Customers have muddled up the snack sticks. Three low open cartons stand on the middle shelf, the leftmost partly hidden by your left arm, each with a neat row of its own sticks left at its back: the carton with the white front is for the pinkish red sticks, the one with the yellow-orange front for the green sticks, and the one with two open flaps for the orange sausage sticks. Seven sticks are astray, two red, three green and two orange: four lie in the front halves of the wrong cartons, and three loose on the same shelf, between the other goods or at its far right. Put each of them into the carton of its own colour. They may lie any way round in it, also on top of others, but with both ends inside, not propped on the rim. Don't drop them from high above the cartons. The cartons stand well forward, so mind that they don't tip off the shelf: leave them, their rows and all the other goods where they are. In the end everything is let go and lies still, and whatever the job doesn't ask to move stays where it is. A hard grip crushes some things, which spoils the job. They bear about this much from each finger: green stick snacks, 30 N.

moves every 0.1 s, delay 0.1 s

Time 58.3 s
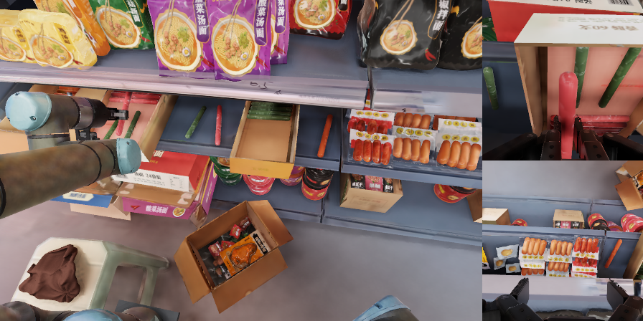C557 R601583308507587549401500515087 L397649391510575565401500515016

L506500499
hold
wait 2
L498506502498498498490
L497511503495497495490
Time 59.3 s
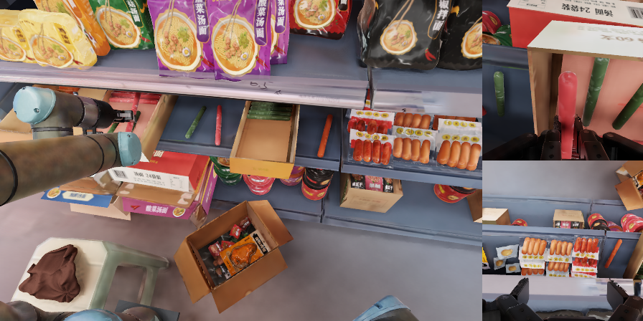C557 R601583308507587549401500515087 L399658393519581555402515512016

L501531503489502494490
L500525501491502497490
L500516499494502500490
L500512500496501501490
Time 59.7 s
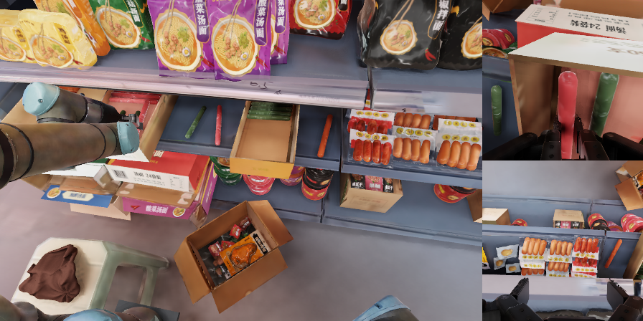C557 R601583308507587549401500515087 L399669394527587542404524511016

L500507500498500500514
L500504500499500500511
L500501500500500500511
hold
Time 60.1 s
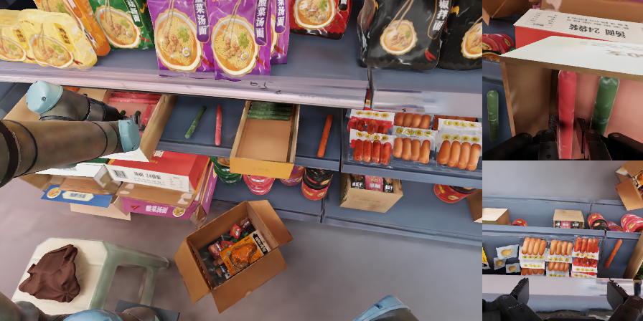C557 R601583308507587549401500515087 L399671394527588540404524511026

hold
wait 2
L500496500501500500500
L500490500503499499500
L497482500506498502500
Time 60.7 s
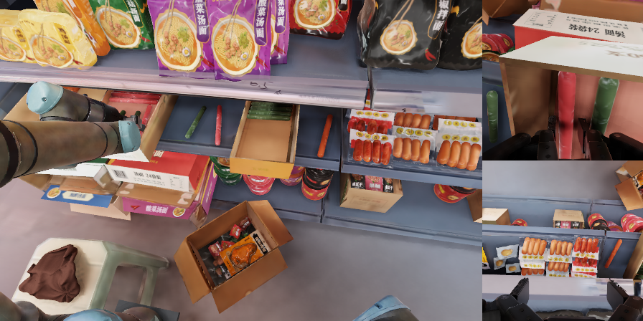C557 R601583308507587549401500515087 L399670394526587541404524511027

L493478499508498504500
L484486498505499512500
L477497496502500517500
L477504496499500517500
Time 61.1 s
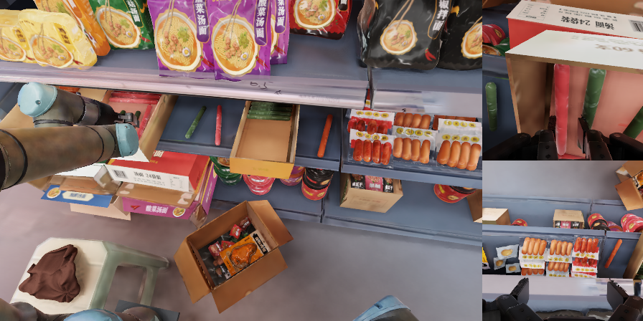C557 R601583308507587549401500515087 L395665394518586547402515511027

L482504496499500513500
L491501499499499507500
L497500499500500503500
hold
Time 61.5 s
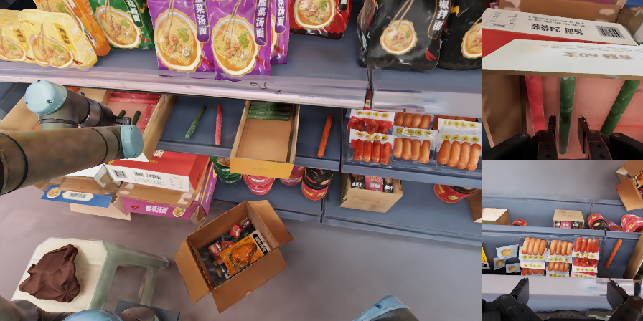C557 R601583308507587549401500515087 L390666393505588546401500511027

hold
hold
hold
L499506500497500500500
L499512499495500501500
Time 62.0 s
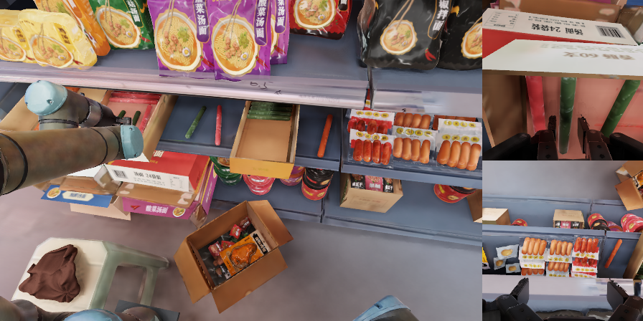C557 R601583308507587549401500515087 L390666393505588546401500511027

L499517499493501501500
L500516499494501501500
L500512500495501500500
L500509500497500500500
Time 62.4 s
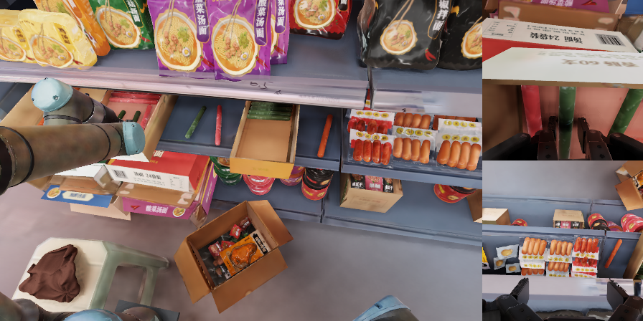C557 R601583308507587549401500515087 L389671392505592540401500512027

L500506500
L500505500498500500500
L500502500499500500489
L500501500499500500489
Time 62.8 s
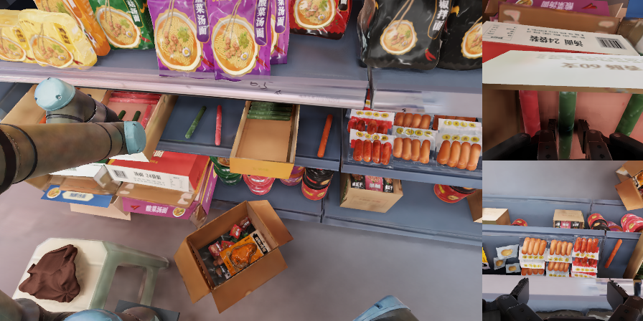C557 R601583308507587549401500515087 L389673392505593538401500512027

L500501500500500500489
hold
L500496501501500500500
L501491501503500500500
L501481502508500499500
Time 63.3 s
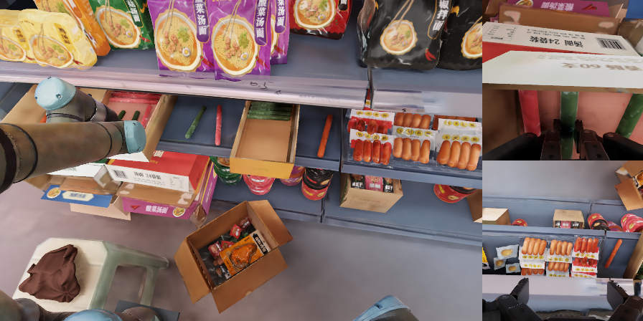C557 R601583308507587549401500515087 L389672392505592538401500512016

L501474502511500499500
L500473501511500499500
L500477500508500499500
L500487500504500499500
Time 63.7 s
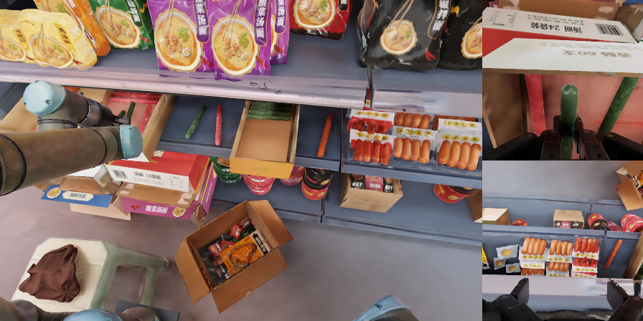C557 R601583308507587549401500515087 L390664393505587548401500512016

L500494500
hold
hold
L500492500503500500500
L500485499506499499500
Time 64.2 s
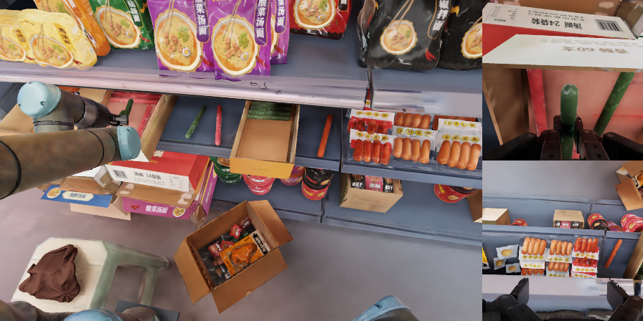C557 R601583308507587549401500515087 L390662393506586551401500512016

L511475497510500499500
L522470495512501498500
L545473491511503499500
L559480488508504499500
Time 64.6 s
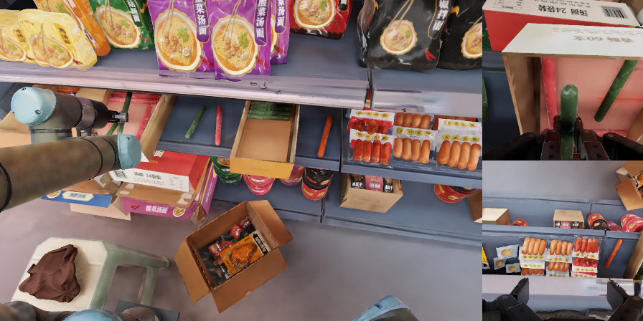C557 R601583308507587549401500515087 L395653391508579561401500512016

L572490486504505500500
L572494487502505500500
L573499487501505500500
L573499487501505500500
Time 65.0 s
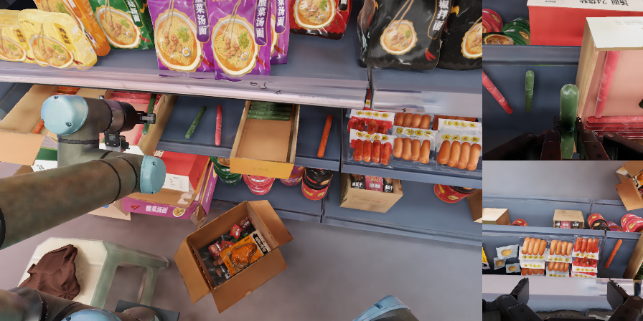C557 R601583308507587549401500515087 L420649387512576564402500518016

L574500486500506500500
L574499486500506500500
L574501486500505500500
L574501486500505500500
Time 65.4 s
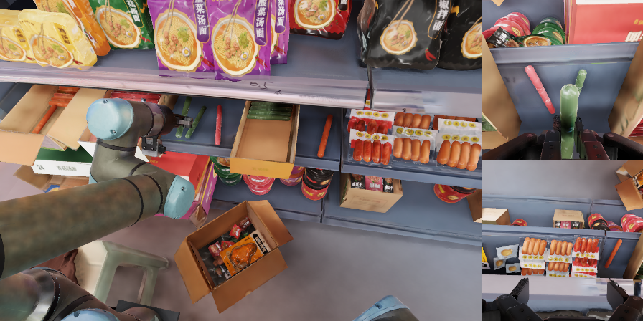C557 R601583308507587549401500515087 L447649382516575564403500525016

L573501486500505500500
L573500486500506500500
L574501486500505500500
L574501486499505500500
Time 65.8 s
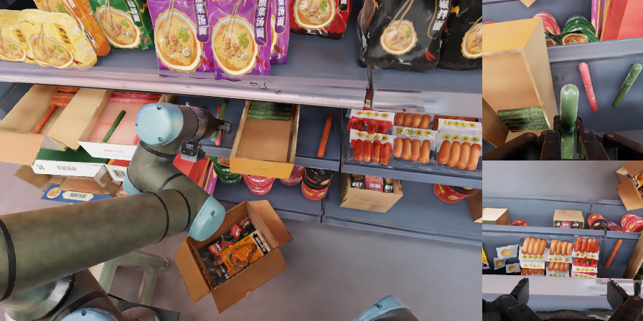C557 R601583308507587549401500515087 L474649376521575563405500532016

L574506487498505500500
L572510488497506501500
L560521491494505502500
L549528493492504503500
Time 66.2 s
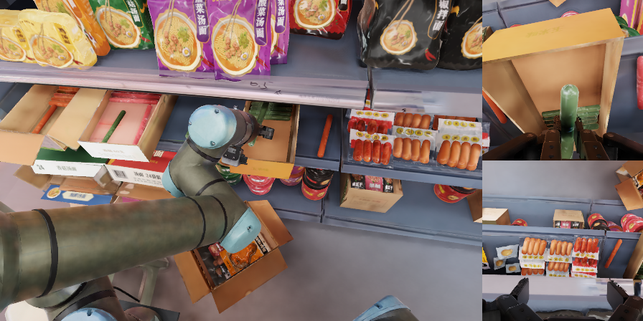C557 R601583308507587549401500515087 L500652372524577559408500538016

L528541498488502503500
L515548500486501504500
L502549502485500505500
L501544501487500505500
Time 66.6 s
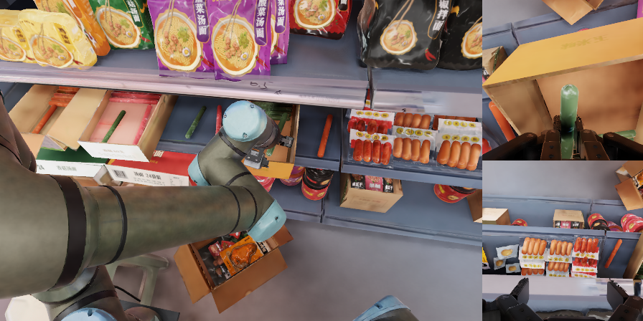C557 R601583308507587549401500515087 L510666371522586546409502541016

L500533500490500504500
L500525500493500503500
L500515499496500502500
L500512500497500501500
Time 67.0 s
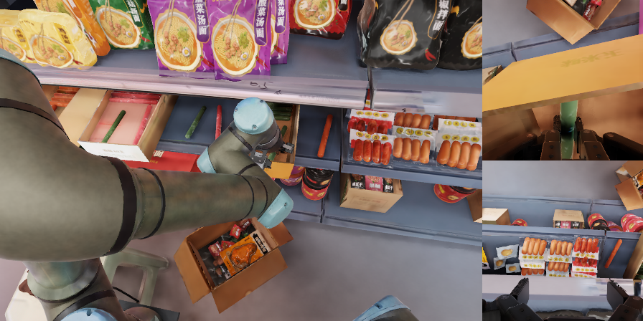C557 R601583308507587549401500515087 L510678371518592535408502540016

L500506500498500500510
L500502500499500500510
L500500500500500500510
hold
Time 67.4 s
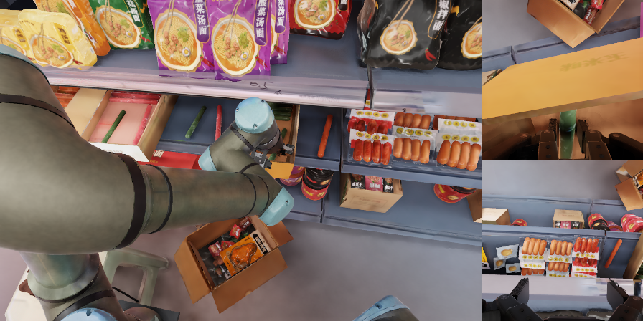C557 R601583308507587549401500515087 L510680371517593533408503540026

hold
hold
L500494500502500500500
L500489501503500499500
L500475500507500497500
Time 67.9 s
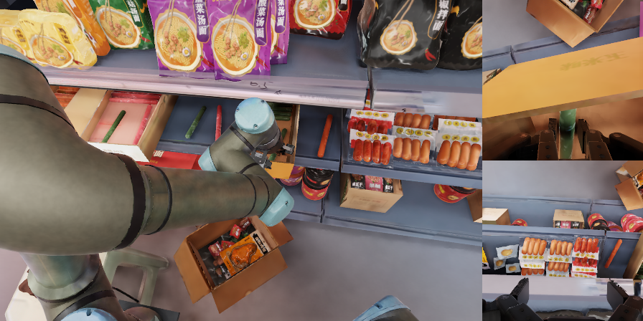C557 R601583308507587549401500515087 L510679371517592534408502540026

L500467500509500496500
L500451498514500495514
L500443497517500495514
L511446494517499494514
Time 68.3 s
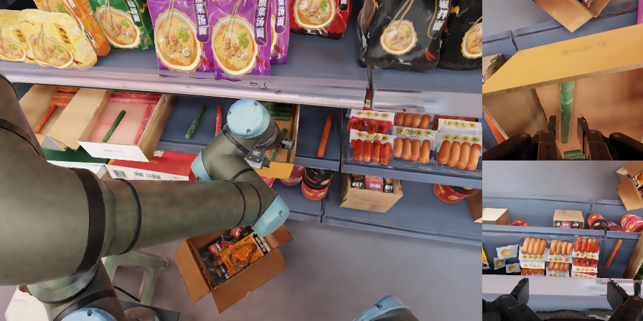C557 R601583308507587549401500515087 L510666371522586546409502540033

L522455493515498495500
L546472492511497496500
L561481491510496497500
L570501495506496498500
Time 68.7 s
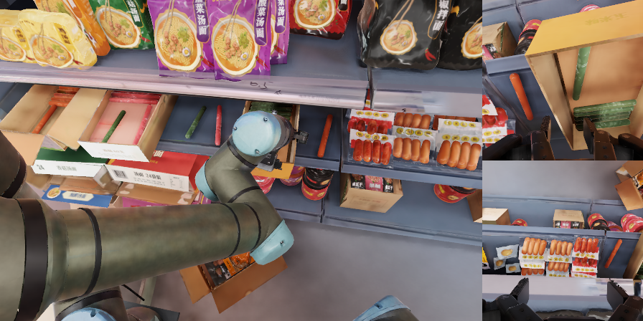C557 R601583308507587549401500515087 L521651368525575562408500538041

L566513500503496499500
L553534513498497501500
L543545522495497502500
L525556531492499503500
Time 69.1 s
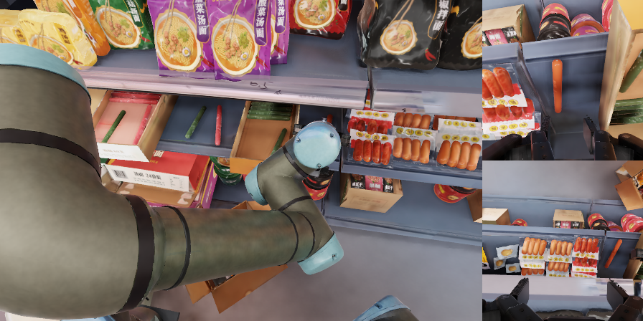C557 R601583308507587549401500515087 L543657369523573565406500534041

L517556533491499503500
L508546527493500503500
L506533519495500502500
L502516508
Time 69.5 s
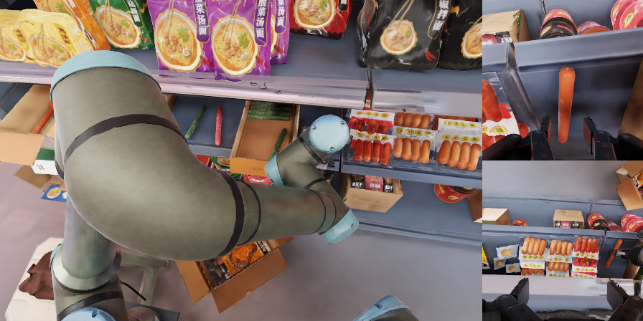C557 R601583308507587549401500515087 L549675380520579558406500533041

L501507504
hold
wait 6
L500507500499499500500
L500513501498499501500
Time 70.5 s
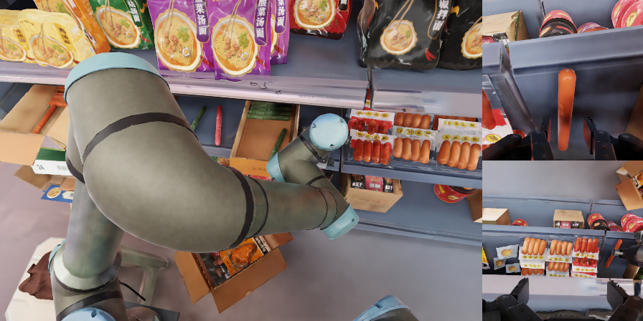C557 R601583308507587549401500515087 L550678382519580556406500533041

L500517501497499501500
L500515501
L500511501498499500500
L501508501
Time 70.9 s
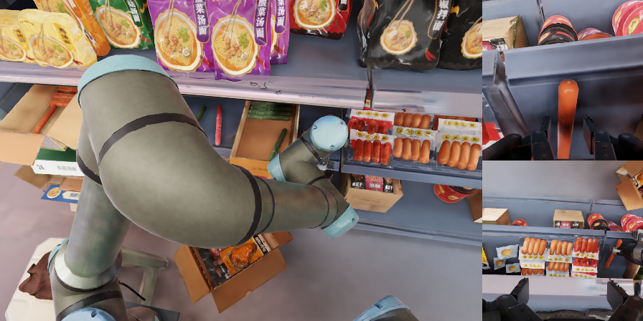C557 R601583308507587549401500515087 L550683382518582554405499532041

L500505501
L500504500
L500501500499500500468
L500500500499500500468
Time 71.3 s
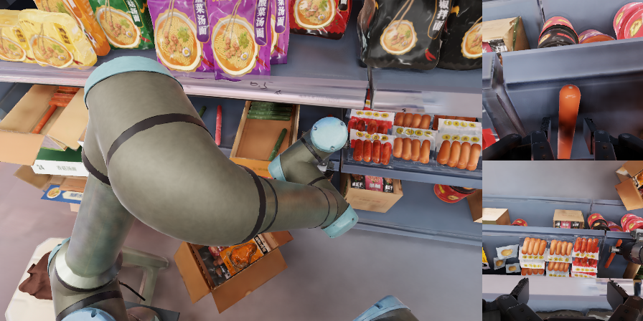C557 R601583308507587549401500515087 L550685382518583553405500532040

L500500500499500500469
L499501500500500500485
L498493499501500500491
L498487499502500500491
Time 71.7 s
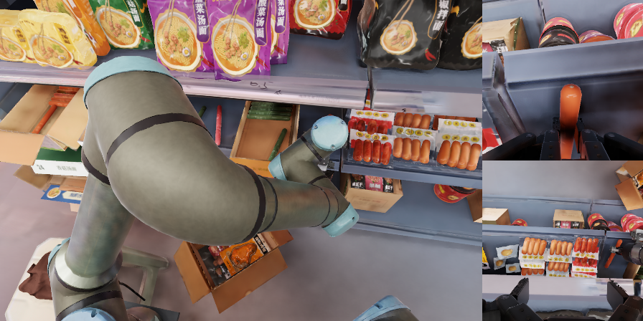C557 R601583308507587549401500515087 L550685382518583553405500532018

L497471494505500499491
L496462489506500498490
L493449478508500497490
L491445472508500496490
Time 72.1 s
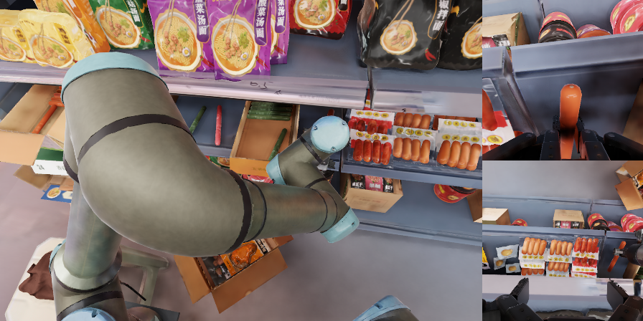C557 R601583308507587549401500515087 L549675379519580557405499532018

L490442467509501496490
L489444468509501496490
L491455474507501498490
L493467481505500498490
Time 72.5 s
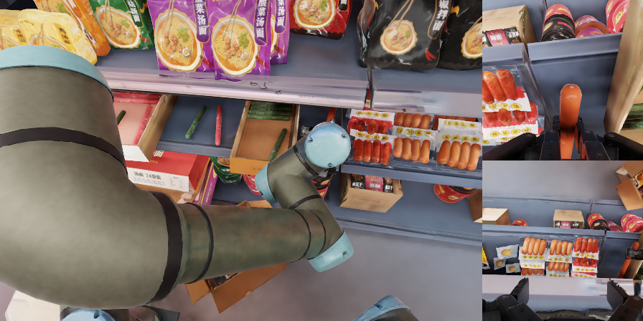C557 R601583308507587549401500515087 L545656368523572565406500533018

L497484491
L498493496
hold
hold
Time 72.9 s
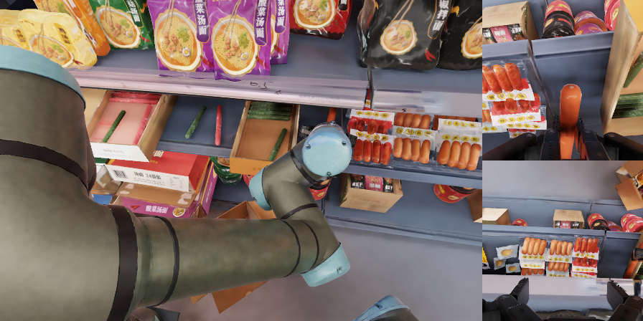C557 R601583308507587549401500515087 L544650364523570567406500533018

L490499502
L480499504
L458499508
L444499510
L430498513
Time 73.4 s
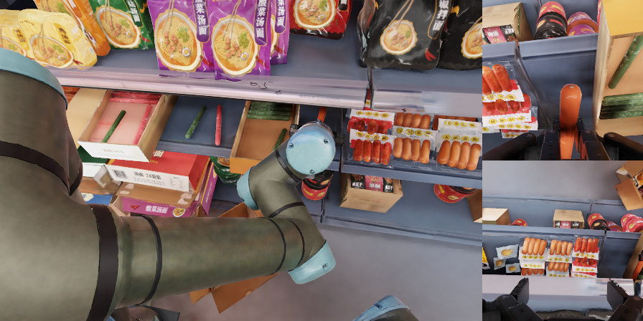C557 R601583308507587549401500515087 L534650366523570568406500533018

L427499514
L424499515
L424499514
L424498514
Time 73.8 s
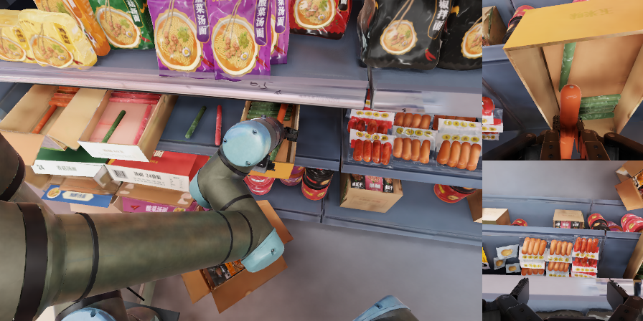C557 R601583308507587549401500515087 L508650371523570567406500533018

L424499514
L424499514
L424500514
L424499514
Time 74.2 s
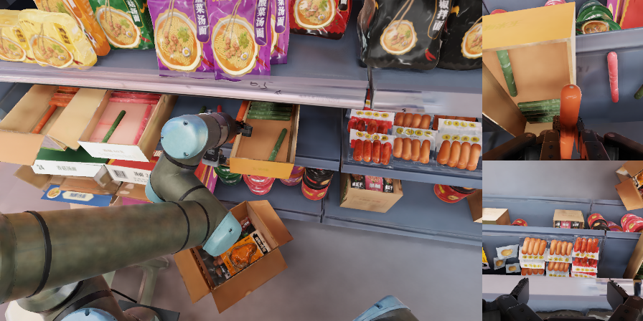C557 R601583308507587549401500515087 L480650377523570567406500533018

L424499514
L425499514
L424499514
L424500514
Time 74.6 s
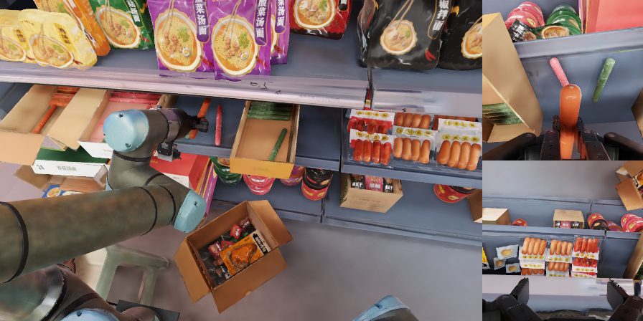C557 R601583308507587549401500515087 L452649382523570567406500533018

L424499515
L424500515
L424500514
L424500514
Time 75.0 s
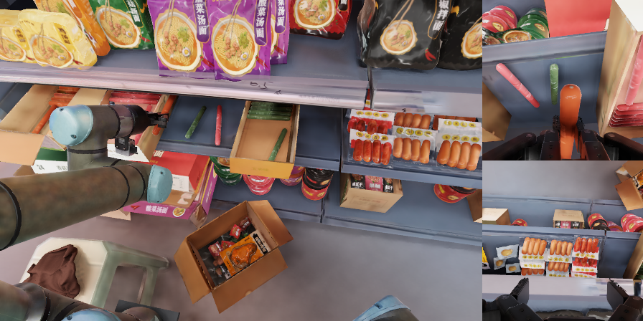C557 R601583308507587549401500515087 L424649387524570568406500533018

L425500514
L424500515
L425500514
L424500514
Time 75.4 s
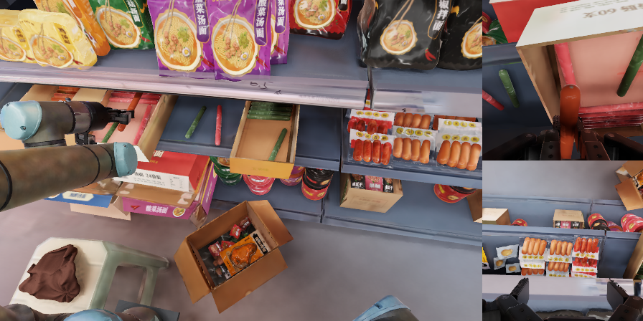C557 R601583308507587549401500515087 L397649393524570568406500533018

L424500514
L423501514
L424500514
L425501514501501500490
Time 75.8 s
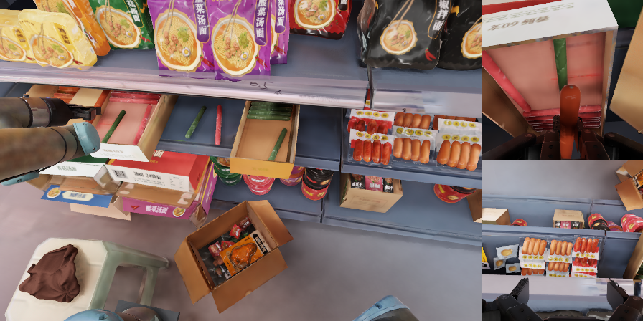C557 R601583308507587549401500515087 L369649398524570568406500533018

L424500514
L423501514
L424500514
L425505514499500500490
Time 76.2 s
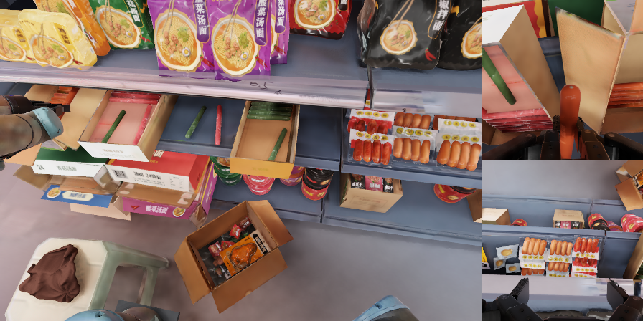C557 R601583308507587549401500515087 L341649403524569568406500534018

L425508514498500500490
L435519513495500501490
L445527512493500501490
L469541508490500502490
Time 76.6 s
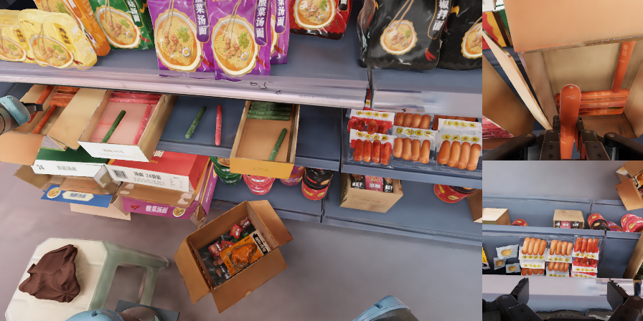C557 R601583308507587549401500515087 L315653408524572565406500534018

L484548505488500502490
L498551502487501503490
L499548502488501503490
L500537500491501502490
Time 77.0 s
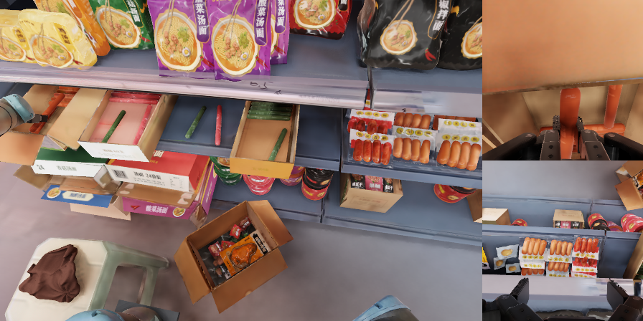C557 R601583308507587549401500515087 L309669410522581554406503534018

L500528499493500502490
L500517499496500501490
L500513500497500501490
L500507500498500500514
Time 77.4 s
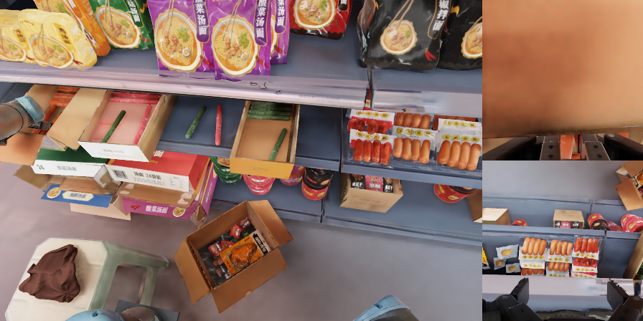C557 R601583308507587549401500515087 L309679410520586547406503534018

L500503500499500500509
L500501500500500500509
hold
hold
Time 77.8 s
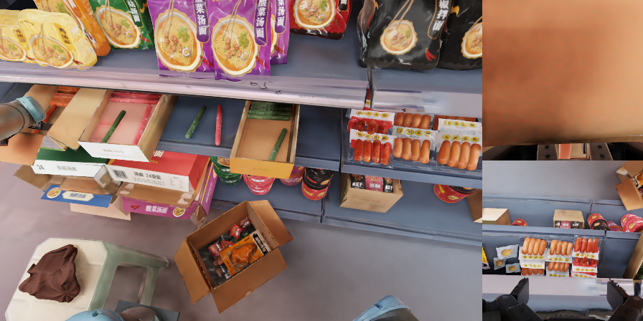C557 R601583308507587549401500515087 L309680410520587546406503534027

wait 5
L501494501501500500500
L501488501503500499500
L500474501506500498500
L499464502509500498500
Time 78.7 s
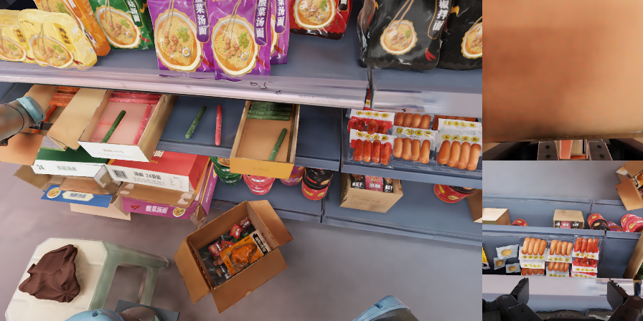C557 R601583308507587549401500515087 L310678410521585548406504534027

L500450501512500498500
L500444499514499497500
L511446495513499498500
L523455493511499498500
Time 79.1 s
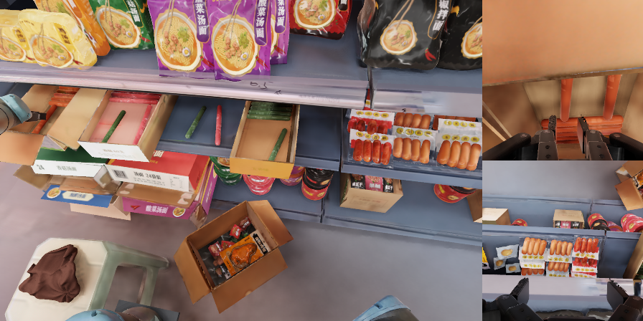C557 R601583308507587549401500515087 L310662410523577560406502534027

L547468489506498500500
L562475487503497500500
L574485485500497501500
L574491485499497501500
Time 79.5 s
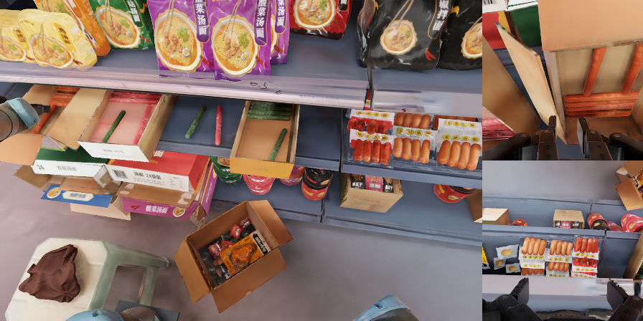C557 R601583308507587549401500515087 L327651405522572566405500531027

L575498485497497501500
L574500485496497501500
L572509486493497502500
L569516486491497503500
